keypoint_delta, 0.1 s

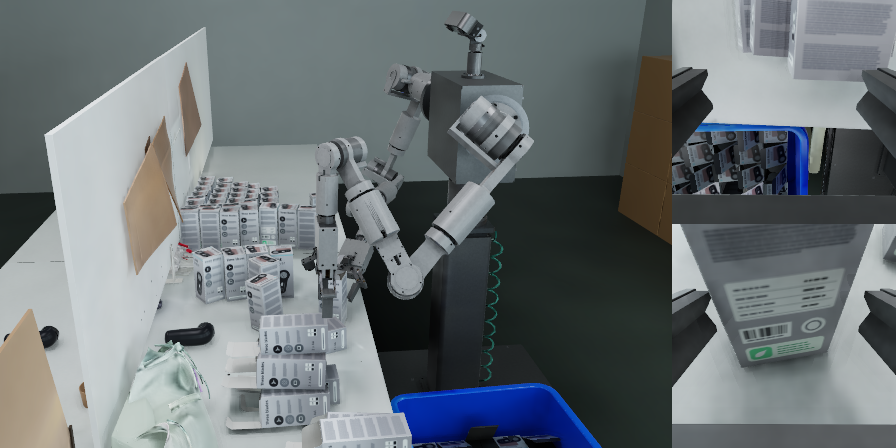R 1 872 1754, -37 53 -77, -90 0 43, 73. L -25 673 1301, -2 100 -1, -11 1 99, 74. Camera 935, 0 34 94, 100 0 0

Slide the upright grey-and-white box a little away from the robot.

R500503499504500499496500502 L500500500505500461495500539
